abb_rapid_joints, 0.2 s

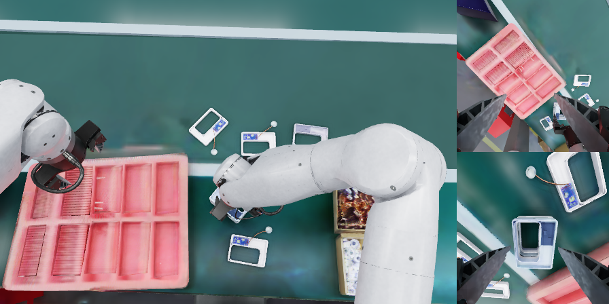R joints 11 -81 -48 -102 -46 -28 26, 328 6 50, 7 9 -99, -79 62 0, 81. L joints -77 -51 91 -115 146 17 56, 329 300 284, 0 0 -100, 80 -60 0, 82. Camera 100 6 1084, 32 1 -95, 3 -100 0
T_ROB_R: MoveAbsJ [11.3,-81.4,-47.7,-101.8,-46.2,-28.5,25.8], vmax, fine, tool0;
T_ROB_R: g_MoveTo 81.0;
T_ROB_L: MoveAbsJ [-76.5,-51.4,90.9,-114.7,146.4,17.3,55.9], vmax, fine, tool0;
T_ROB_L: g_MoveTo 82.0;

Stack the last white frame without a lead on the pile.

T_ROB_R: MoveAbsJ [14.4,-80.0,-46.7,-104.2,-44.5,-29.6,26.3], vmax, fine, tool0;
T_ROB_R: g_MoveTo 82.4;
T_ROB_L: g_MoveTo 82.6;
